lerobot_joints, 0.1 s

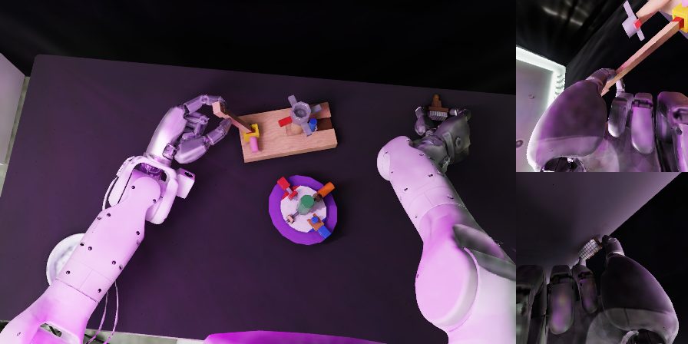R joints 81 -4 -73 28 32 -52 -24, 663 -307 16, 65 1 -76, -1 100 0, 55, tips -54 -63 201, -50 -130 201, -24 -78 97, -4 -79 90, 16 -86 80. L joints 28 -36 54 78 -68 -11 17, 547 141 173, 36 -93 -9, 93 37 -5, 9, tips -39 91 190, -40 109 191, -24 82 99, -5 83 92, 16 87 82. Camera 238 50 953, 26 3 -97, 11 -99 0
{"right_j1.pos": 80.6, "right_j2.pos": -4.0, "right_j3.pos": -73.1, "right_j4.pos": 27.7, "right_j5.pos": 32.2, "right_j6.pos": -52.3, "right_j7.pos": -23.9, "right_grip.pos": 58, "right_thumb_x.pos": -53.9, "right_thumb_y.pos": -63.2, "right_thumb_z.pos": 201.0, "right_index_x.pos": -49.9, "right_index_y.pos": -130.4, "right_index_z.pos": 201.5, "right_middle_x.pos": -24.5, "right_middle_y.pos": -78.1, "right_middle_z.pos": 96.7, "right_ring_x.pos": -3.5, "right_ring_y.pos": -79.3, "right_ring_z.pos": 90.3, "right_little_x.pos": 15.7, "right_little_y.pos": -86.0, "right_little_z.pos": 80.0, "left_j1.pos": 28.2, "left_j2.pos": -36.4, "left_j3.pos": 53.7, "left_j4.pos": 78.1, "left_j5.pos": -68.5, "left_j6.pos": -11.0, "left_j7.pos": 17.1, "left_grip.pos": 9, "left_thumb_x.pos": -39.0, "left_thumb_y.pos": 91.1, "left_thumb_z.pos": 189.6, "left_index_x.pos": -39.9, "left_index_y.pos": 108.6, "left_index_z.pos": 190.9, "left_middle_x.pos": -24.3, "left_middle_y.pos": 81.6, "left_middle_z.pos": 99.0, "left_ring_x.pos": -4.6, "left_ring_y.pos": 82.7, "left_ring_z.pos": 92.3, "left_little_x.pos": 15.7, "left_little_y.pos": 87.2, "left_little_z.pos": 81.8}

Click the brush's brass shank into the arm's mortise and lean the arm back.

{"right_j1.pos": 80.3, "right_j2.pos": -3.8, "right_j3.pos": -73.2, "right_j4.pos": 27.2, "right_j5.pos": 32.2, "right_j6.pos": -52.2, "right_j7.pos": -24.1, "right_grip.pos": 15, "right_thumb_x.pos": -50.3, "right_thumb_y.pos": -70.5, "right_thumb_z.pos": 200.1, "right_index_x.pos": -47.4, "right_index_y.pos": -124.0, "right_index_z.pos": 200.9, "right_middle_x.pos": -24.5, "right_middle_y.pos": -78.1, "right_middle_z.pos": 96.7, "right_ring_x.pos": -3.5, "right_ring_y.pos": -79.3, "right_ring_z.pos": 90.3, "right_little_x.pos": 15.6, "right_little_y.pos": -86.0, "right_little_z.pos": 80.0, "left_j1.pos": 28.2, "left_j2.pos": -36.4, "left_j3.pos": 53.7, "left_j4.pos": 78.1, "left_j5.pos": -68.5, "left_j6.pos": -11.0, "left_j7.pos": 17.1, "left_grip.pos": 0, "left_thumb_x.pos": -39.2, "left_thumb_y.pos": 90.7, "left_thumb_z.pos": 189.9, "left_index_x.pos": -39.8, "left_index_y.pos": 108.3, "left_index_z.pos": 190.8, "left_middle_x.pos": -24.4, "left_middle_y.pos": 81.7, "left_middle_z.pos": 98.9, "left_ring_x.pos": -4.7, "left_ring_y.pos": 82.8, "left_ring_z.pos": 92.3, "left_little_x.pos": 15.7, "left_little_y.pos": 87.2, "left_little_z.pos": 81.8}
